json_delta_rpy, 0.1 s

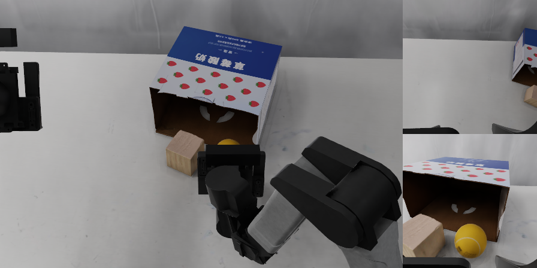R 395 -62 41, 98 -2 -21, -2 -100 2, 71. L 338 294 259, 77 1 -64, 1 -100 -1, 74. Camera -232 0 905, 64 -1 -77, -1 -100 0

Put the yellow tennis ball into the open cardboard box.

{}
